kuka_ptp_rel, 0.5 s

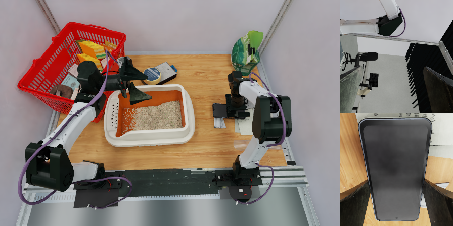R joints 1 101 65 -49 16 95, 327 -316 33, 8 -28 -96, -99 6 -10, 78. L joints -13 72 53 28 74 -108, 233 78 371, 5 -100 5, 18 6 98, 88. Camera -182 22 934, 48 -3 -87, -3 -100 2

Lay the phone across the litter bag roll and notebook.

R: PTP_REL {A1 -0.13, A2 -0.30, A3 -0.65, A4 -0.04, A5 0.36, A6 -0.10}
R: GRIP(37.0)
L: GRIP(88.2)
